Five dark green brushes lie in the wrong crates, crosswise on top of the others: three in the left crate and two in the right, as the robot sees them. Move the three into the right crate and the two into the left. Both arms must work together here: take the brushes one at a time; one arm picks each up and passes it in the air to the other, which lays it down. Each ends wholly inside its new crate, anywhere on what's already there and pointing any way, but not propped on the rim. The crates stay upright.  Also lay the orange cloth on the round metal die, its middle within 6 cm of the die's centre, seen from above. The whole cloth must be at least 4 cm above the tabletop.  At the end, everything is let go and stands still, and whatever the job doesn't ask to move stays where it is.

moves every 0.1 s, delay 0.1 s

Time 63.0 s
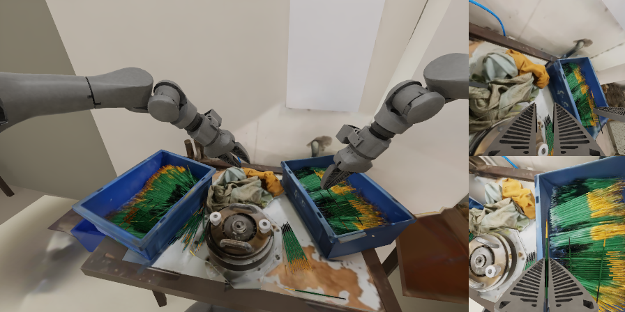C532 R576611375476594523597521513003e623524285 L509597391560574531580444479031e400510310 E500533

R470502503502502506498
R464503502502502507498
R479504501501502504498
R479505501501502504498
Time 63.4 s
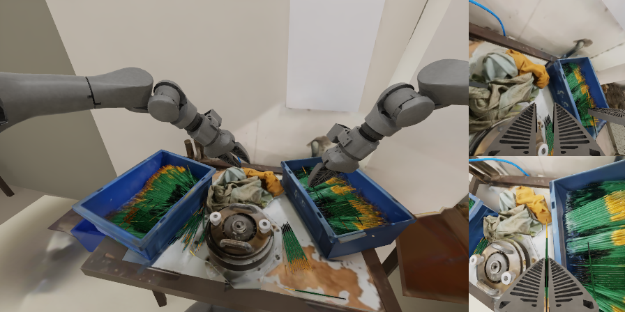C532 R565610377469591527595528512003e623525284 L509597391560574531580444479031e400510310 E500533

R471505502501502506498
R464505502501502507498
R478505501500501504498
R477504500501501504498
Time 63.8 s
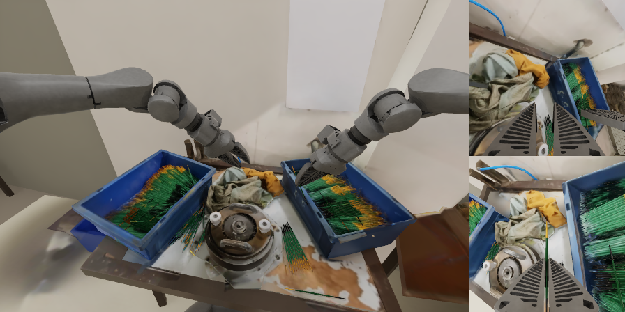C532 R554611378464588530593535510003e623526284 L509597391560574531580444479031e400510310 E500533

R468503502501502506498
R462503502501503507498
R477503501501501504498
R477502500501501503498
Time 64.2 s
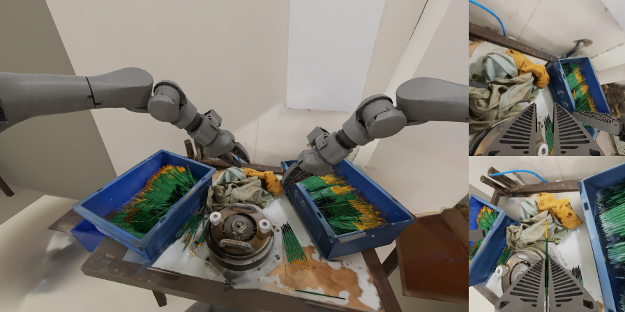C532 R543611379458585532591542509003e623527285 L509597391560574531580444479031e400510310 E500533

R469500502502502505498
R462499502502502506498
R477500501501501504498
R476498500501501504498
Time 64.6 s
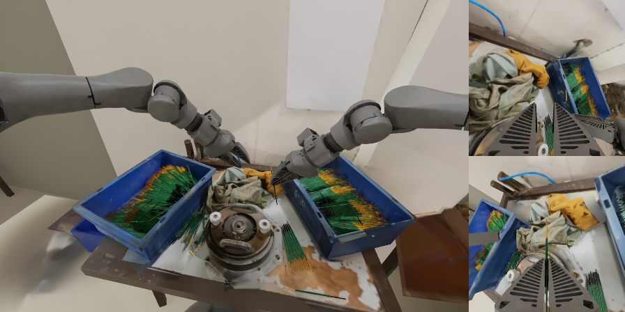C532 R532610380454581535588547508003e622529287 L509597391560574531580444479031e400510310 E500533

R468495501501502505498
R462493501501502506498
R478497501501502503498
R481495499501501502498e497506505
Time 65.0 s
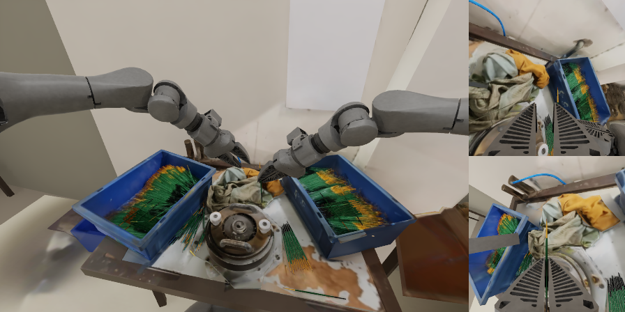C532 R521608381449578538585552507003e621529289 L509597391560574531580444479031e400510310 E500533

R479491499501501502498
R479495497500501502498
R482495498
R486494500500501502498
